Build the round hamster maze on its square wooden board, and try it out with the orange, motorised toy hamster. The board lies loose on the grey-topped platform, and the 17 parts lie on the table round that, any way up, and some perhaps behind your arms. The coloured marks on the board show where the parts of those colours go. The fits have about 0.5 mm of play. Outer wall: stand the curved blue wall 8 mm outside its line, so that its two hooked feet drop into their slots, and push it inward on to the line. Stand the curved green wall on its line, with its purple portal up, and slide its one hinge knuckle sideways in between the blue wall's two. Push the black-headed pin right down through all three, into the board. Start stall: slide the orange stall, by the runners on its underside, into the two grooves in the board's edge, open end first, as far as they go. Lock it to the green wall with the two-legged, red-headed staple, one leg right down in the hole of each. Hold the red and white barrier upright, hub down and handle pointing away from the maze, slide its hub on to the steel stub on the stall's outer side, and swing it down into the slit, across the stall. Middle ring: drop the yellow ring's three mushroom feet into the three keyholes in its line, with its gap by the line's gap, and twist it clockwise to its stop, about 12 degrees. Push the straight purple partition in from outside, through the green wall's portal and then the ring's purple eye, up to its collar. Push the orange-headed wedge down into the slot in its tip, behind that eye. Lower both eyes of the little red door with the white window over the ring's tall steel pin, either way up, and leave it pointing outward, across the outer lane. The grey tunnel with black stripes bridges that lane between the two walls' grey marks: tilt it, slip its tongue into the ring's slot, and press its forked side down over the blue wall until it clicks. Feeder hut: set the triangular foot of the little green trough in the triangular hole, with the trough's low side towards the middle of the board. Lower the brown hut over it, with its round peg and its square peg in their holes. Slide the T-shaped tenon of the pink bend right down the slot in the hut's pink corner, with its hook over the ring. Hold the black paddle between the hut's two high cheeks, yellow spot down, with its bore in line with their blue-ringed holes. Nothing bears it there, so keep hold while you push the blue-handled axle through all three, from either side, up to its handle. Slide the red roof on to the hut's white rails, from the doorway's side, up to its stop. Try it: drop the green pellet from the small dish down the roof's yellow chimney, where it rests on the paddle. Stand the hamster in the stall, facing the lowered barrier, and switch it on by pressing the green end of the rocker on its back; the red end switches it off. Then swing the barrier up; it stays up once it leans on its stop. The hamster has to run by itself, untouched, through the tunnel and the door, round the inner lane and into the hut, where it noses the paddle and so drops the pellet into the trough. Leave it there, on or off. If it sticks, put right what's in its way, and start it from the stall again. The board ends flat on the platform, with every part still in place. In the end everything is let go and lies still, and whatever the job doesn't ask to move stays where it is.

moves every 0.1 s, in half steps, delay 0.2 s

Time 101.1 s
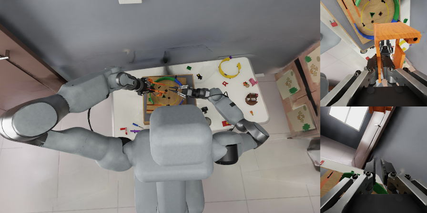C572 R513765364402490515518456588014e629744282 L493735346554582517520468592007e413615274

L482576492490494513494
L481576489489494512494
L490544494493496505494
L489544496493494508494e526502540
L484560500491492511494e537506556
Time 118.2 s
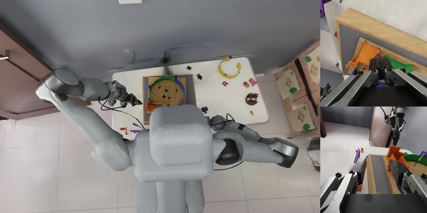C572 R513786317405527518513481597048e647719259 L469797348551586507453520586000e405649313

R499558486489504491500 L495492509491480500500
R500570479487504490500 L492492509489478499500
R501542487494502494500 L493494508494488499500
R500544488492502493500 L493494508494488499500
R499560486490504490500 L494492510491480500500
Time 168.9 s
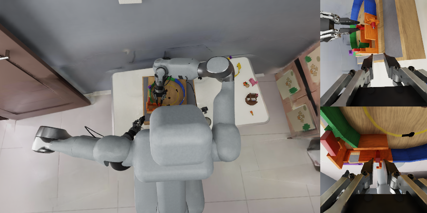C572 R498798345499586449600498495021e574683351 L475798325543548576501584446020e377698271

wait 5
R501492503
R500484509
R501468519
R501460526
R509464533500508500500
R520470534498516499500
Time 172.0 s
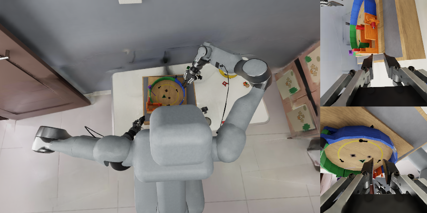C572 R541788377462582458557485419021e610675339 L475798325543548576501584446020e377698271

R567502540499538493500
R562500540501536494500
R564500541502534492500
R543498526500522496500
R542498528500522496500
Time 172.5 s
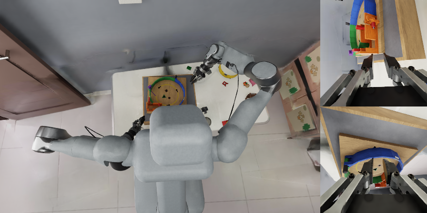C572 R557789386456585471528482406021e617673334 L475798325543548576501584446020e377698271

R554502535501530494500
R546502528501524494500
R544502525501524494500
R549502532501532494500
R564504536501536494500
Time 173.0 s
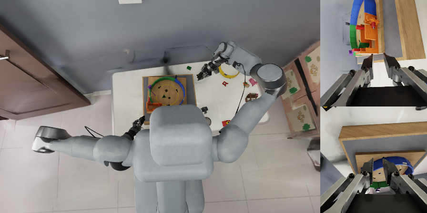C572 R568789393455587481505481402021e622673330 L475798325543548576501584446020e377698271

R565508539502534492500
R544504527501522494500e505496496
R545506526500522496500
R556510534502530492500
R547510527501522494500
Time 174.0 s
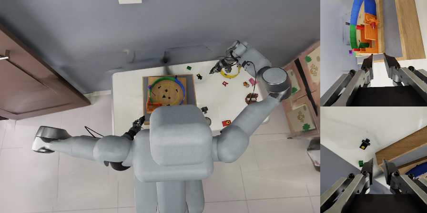C572 R594793408462592504455485412021e626674327 L475798325543548576501584446020e377698271

R542518524501522494500
R539520520500522496500
R550528530501530494500
R543526522501522494500
R538528522500520496500
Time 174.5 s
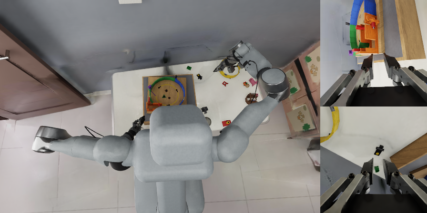C572 R604798415469594512436489424021e626677327 L475798325543548576501584446020e377698271

R545536530501528494500
R542534524499524493500
R539534520499524493500
R545538530502532492500
R531528518500522496500e481514517
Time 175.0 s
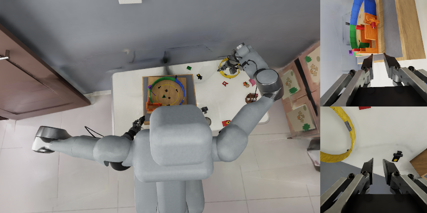C572 R615806420477596518421493440021e624684330 L475798325543548576501584446020e377698271

R527526513499516497500e476514518
R537526521501518494500
R539530517501518494500
R527526513500514496500
R517514510499510497500
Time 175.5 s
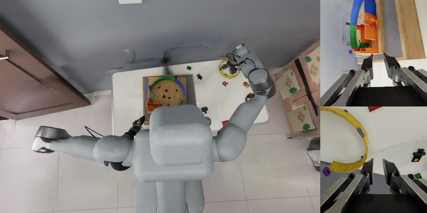C572 R622813425485596523410496456021e619689334 L475798325543548576501584446020e377698271

R511514509501506498500
R509514508501506498500
R506516506e479510513
R505512507500504500500e479506513
R514512503
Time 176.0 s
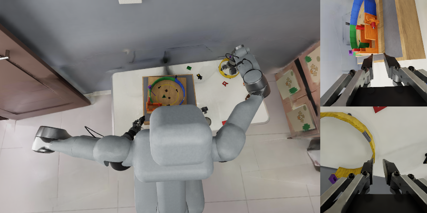C572 R625818427488596524407498463021e616694335 L475798325543548576501584446020e377698271

R512512502501504498500
R507514504
R502510504500504500500
R502504504
hold
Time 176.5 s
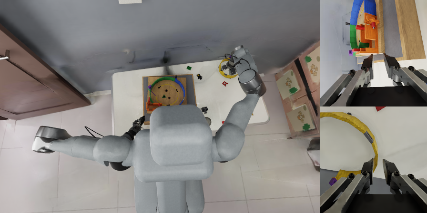C572 R626821428490597524406499466021e613697337 L475798325543548576501584446020e377698271

hold
hold
hold
R499512502
R498522503
R499518502
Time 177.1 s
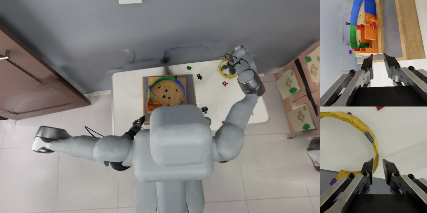C572 R627821429490597524406499467021e612698338 L475798325543548576501584446020e377698271

R502514504
R501512507
R500514504
R501508503
R502506504
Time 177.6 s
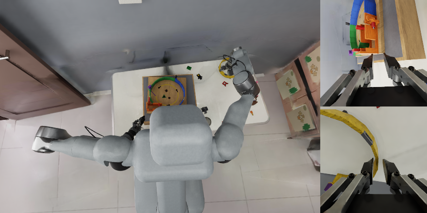C572 R626826429490597524406498467021e609704339 L475798325543548576501584446020e377698271

R500510504
R500512504
R502510504
R502504504500500500478
R503500502500500500478
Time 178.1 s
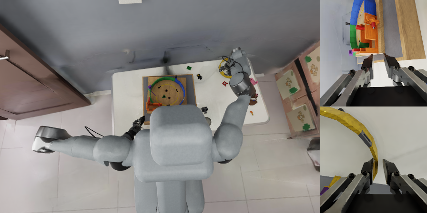C572 R626828430490597524406498467021e606707339 L475798325543548576501584446020e377698271

R504500500501500498488
R504502498
hold
R503500499500500500495
hold
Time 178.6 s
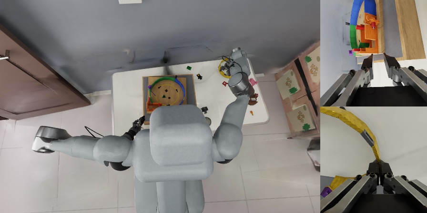C572 R626829431490597524406498467005e606707339 L475798325543548576501584446020e377698271

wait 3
R499478497503496499495
R496454495507492499495
R478436490514484499495
R460434482521474500495
R443432468521468500495
R443428463520470497495
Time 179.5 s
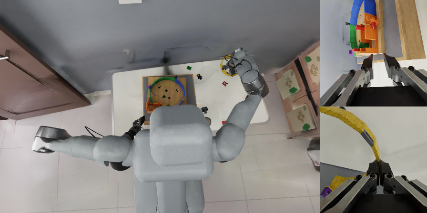C572 R626819430490594532409504459005e617694334 L475798325543548576501584446020e377698271

R442426465519470495495
R442428465518468492495
R440426464517468491495
R438422460517468491495
R431426456515468490496
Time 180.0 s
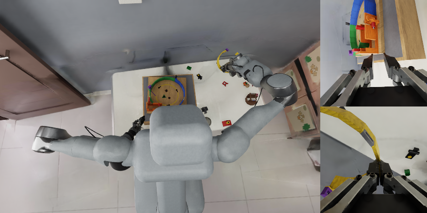C572 R616801423486588545424519438005e633675320 L475798325543548576501584446020e377698271

R428434452513468489495
R430448453510472490495
R436462455508476491495
R445470462505478491495e504474481
R445476462505478491496e498474487
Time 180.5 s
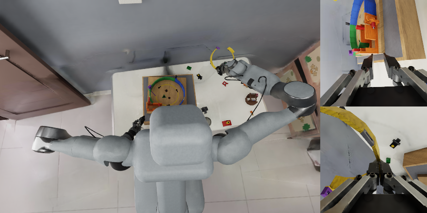C572 R601785413482585550446534423005e640666307 L475798325543548576501584446020e377698271

R445478460507476488495
R445482460503478490495
R443486459500478491496
R443488459501476487495
R443492459500478488495
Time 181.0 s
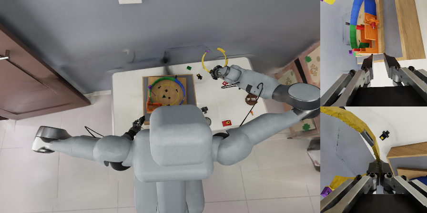C572 R588780403480585550466542416005e640660304 L475798325543548576501584446020e377698271

R443494459499476490495
R444498457497474489495
R449500460498478492495
R448500462496478491495
R447504456495474488496
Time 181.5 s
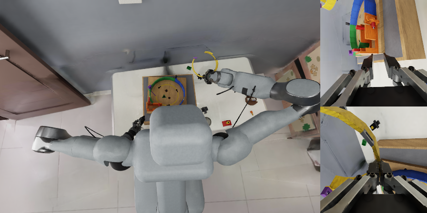C572 R574779393479587544488543410005e636655307 L475798325543548576501584446020e377698271

R451500465496478491496
R452504464493480492495e461470528
R446506461492476491495e453468535
R453506462492478493495
R453508464491476492495
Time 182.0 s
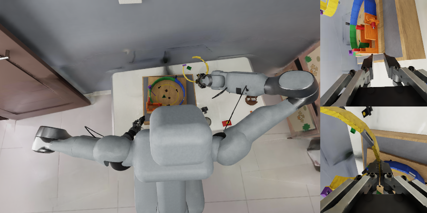C572 R561780384479591535510538408005e628649314 L475798325543548576501584446020e377698271

R447514459486470492495
R463506479491480495495
R469510482491482495495
R454518467488476493495
R462514474491482495495
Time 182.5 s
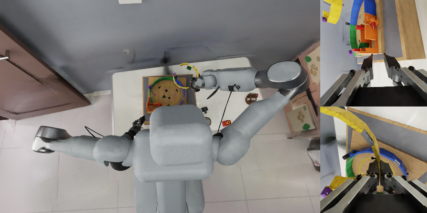C572 R550783374479595521531527409005e617644321 L475798325543548576501584446020e377698271

R464518478488480498495
R458526469483472497495
R452532471481470496495
R457532471481472496495
R474518490492484498495
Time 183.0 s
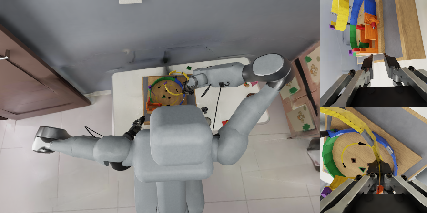C572 R539789365480598503552513416005e606645330 L475798325543548576501584446020e377698271

R478516490491486500495
R477520484488484500495
R476522486491484500495
R481516489493488501495
R485516494493492501495
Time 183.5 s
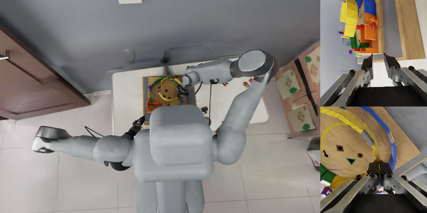C572 R532795360482598488566503425005e597649337 L475798325543548576501584446020e377698271

R491516500496494500495
R493514501
R496512500497496501495
R494512499
R495512502498496499495
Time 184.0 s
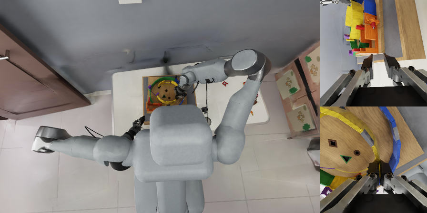C572 R529799358483597482570499429005e592652340 L475798325543548576501584446020e377698271

R494510499
R496506500
hold
hold
hold
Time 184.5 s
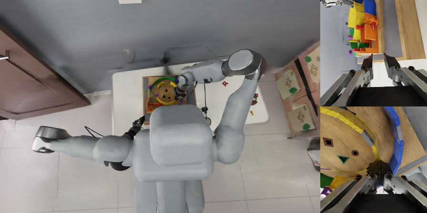C572 R528802357484597480572498431005e591655342 L475798325543548576501584446020e377698271

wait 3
R500504500
R500510500499500502495
R501510498
R502508501
R503506502
R502504501
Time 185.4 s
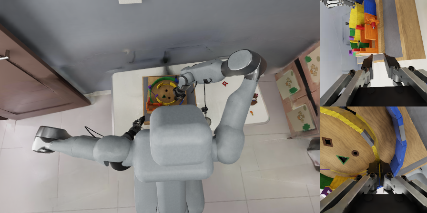C572 R528803357483596480572499431005e591656342 L475798325543548576501584446020e377698271

R502504501
R502504501e509510500
R503506499e511512501
R501506498
R502506501
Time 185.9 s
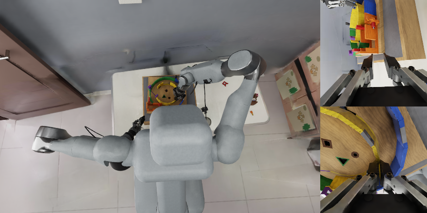C572 R528804357483597480572499431005e591657343 L475798325543548576501584446020e377698271

R500506500
R500506500
R500506500
R501506498
R502504501
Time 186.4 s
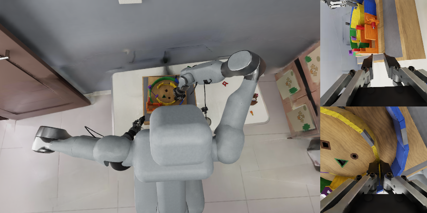C572 R528806357483596480572499431005e592658343 L475798325543548576501584446020e377698271

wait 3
R498500496500506500495
R494500494500512500495
R492500493499512502495
R494500494499510502495
R496500495500510500495
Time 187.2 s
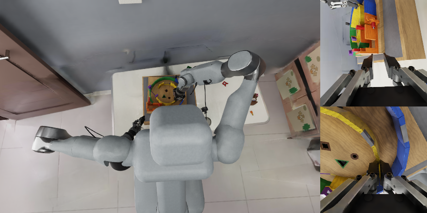C572 R527806357482597481569499427005e592659343 L475798325543548576501584446020e377698271

R494500494500510500495
R494500494500510500495
R494500494500508500495
R494500494499508502495
R496500495499508502496
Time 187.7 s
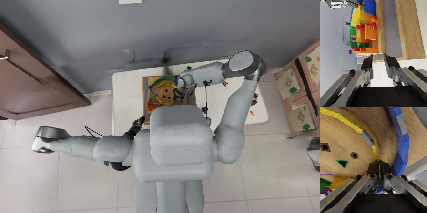C572 R526806356481597483562499422005e593659343 L475798325543548576501584446020e377698271

R496500495500508500495
R496500495500508500496
R494500494499508502495
R496500495
R498500496
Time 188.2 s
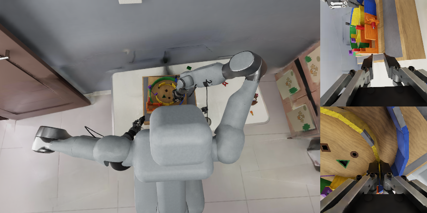C572 R525806355479596484557499418005e594660343 L475798325543548576501584446020e377698271

R498500496
R498500496
R498500496
R498500496
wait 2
R499500497500500500517
R499500497500500500517
R501500498500500500514
R504500505
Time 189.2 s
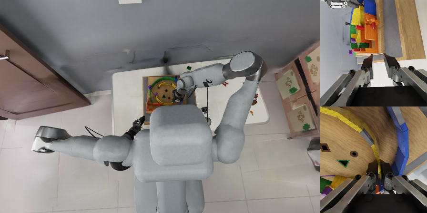C572 R524806354478596484555499417012e594660343 L475798325543548576501584446020e377698271

R504500505
R504500505
R504500505
R504500505
R504500505
R502500504
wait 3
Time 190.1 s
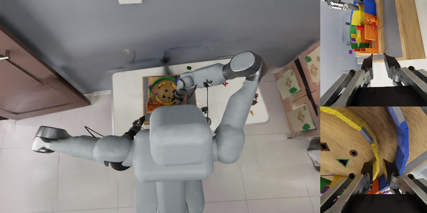C572 R524806354478596484555499416021e595660342 L475798325543548576501584446020e377697270

R503492502 L489500487491500504500
R505482503 L480498475484500507500
R507466504 L474500474477498512506
R509456505 L473508478469498515506
R504458505503494502500 L476504486470496513505
R498466503508490502500 L475502491472496514500
R488476498513484505500 L475506491472496514500
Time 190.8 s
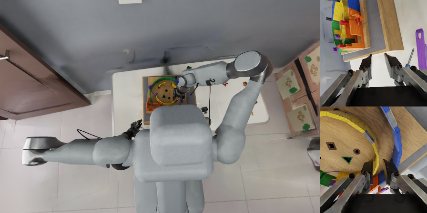C572 R526799356478596485556499417021e597655340 L470802318537568563493570429025e375689258

R479482497517480507500 L474508492473494515500
R477486492517480507500 L474510490471494516500
R474486492519480506500 L475512488471496516500
R473488491520478505500 L477510492473496515500
R473490491519478504500 L476512489472494514500
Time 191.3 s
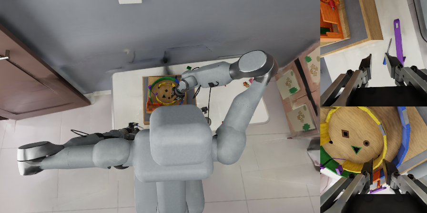C572 R522793357475597495567514427021e598650337 L462807312523588540489544411026e375686252

R473492491519478504500 L475514491471494516500
R473492494519478504500 L472518493471494516500
R474498492517480503500 L475520495474492513500
R480502495513484501500e460482505 L476518498478494506500
R489502491507492499500e464480503 L485510503490496510500
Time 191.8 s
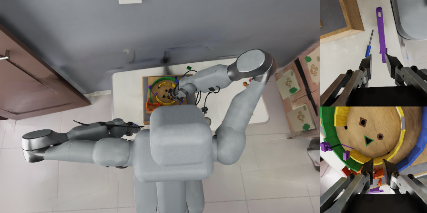C572 R515790358471595508579528446021e594647337 L456811306510599513490514402026e375687265

R493500496507492499500 L486508504493496512500e559394701
R495502497504494500500 L492506498494496510500e562388703
R496506495 L450510499494498522500e562398663
R495510497502498501500 L440512505495498520500e543440586
R494512499e476498505 L474514501496500507500
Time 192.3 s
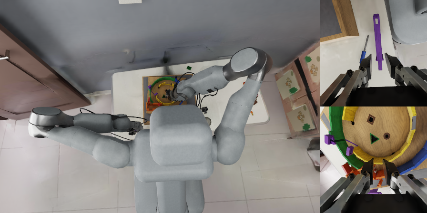C572 R512790358471595513583532454021e588645338 L458814305508600503493504400026e381680288

R494510499502498501500e474496506 L491514500496498502500
R495508502503496499500 L494514499495496504500e527488545
R496510502 L496514500496498502500e536482557
R497508501 L493510501
R498504499 L491506500
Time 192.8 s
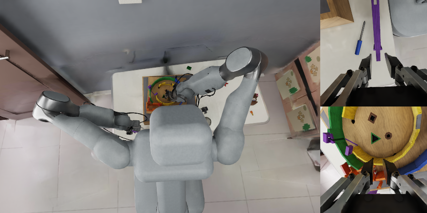C572 R511793358470594514584533456021e585645339 L453817305501600499495499400026e388673302

Le507494511
Le508494509
L496500502
hold
hold
